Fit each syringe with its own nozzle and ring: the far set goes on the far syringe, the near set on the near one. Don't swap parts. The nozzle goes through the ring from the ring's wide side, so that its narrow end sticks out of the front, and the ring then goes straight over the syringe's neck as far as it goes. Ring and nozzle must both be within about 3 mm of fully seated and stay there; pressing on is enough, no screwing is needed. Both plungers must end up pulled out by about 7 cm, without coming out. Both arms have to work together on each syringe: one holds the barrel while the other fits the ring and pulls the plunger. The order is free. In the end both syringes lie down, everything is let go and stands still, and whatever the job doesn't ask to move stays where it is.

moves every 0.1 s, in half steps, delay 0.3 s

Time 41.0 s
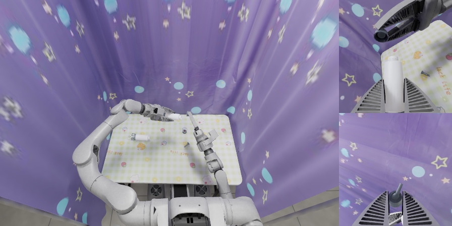C552 R534723425460469586516590540031e574766267 L509737432573563525482553417044e407678334

L505496497
L503494498
L503494498
L502496499
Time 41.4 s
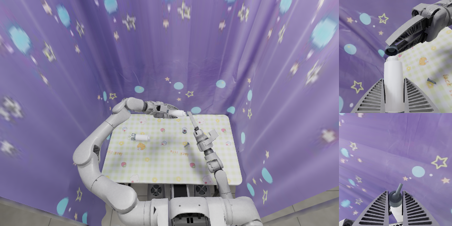C552 R534723425460469586516590540031e574766267 L514731432575561526485554418044e407678334

L502496499
hold
hold
hold
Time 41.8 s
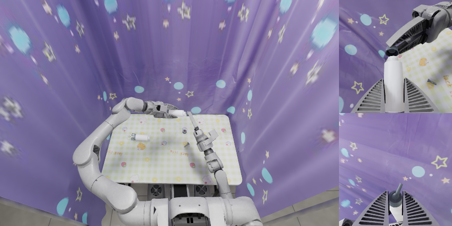C552 R534723425460469586516590540031e574766267 L514730431576560526485554417044e407678334

R496506500499500503490
R491510501
R491508501
R494502501
R491500501
R489500502
